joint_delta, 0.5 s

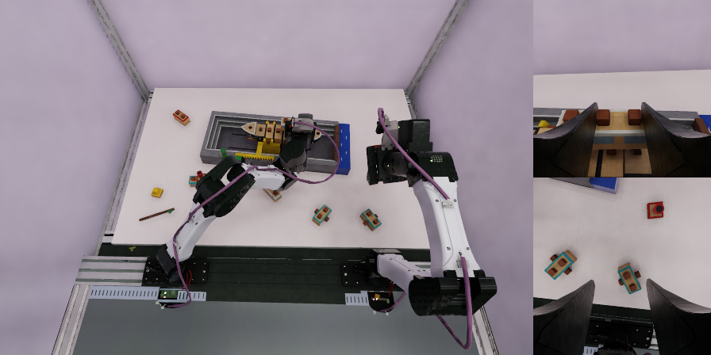R joints 1 63 69 -63 -4 -6, 241 -294 210, 55 8 -83, 15 -99 0, 54. L joints -51 134 86 64 -46 10, 477 -82 171, 98 -7 19, -7 -100 2, 45. Camera -168 6 935, 48 2 -88, 2 -100 -2

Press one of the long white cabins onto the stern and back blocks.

R500500500500500500499 L496506501499504496455
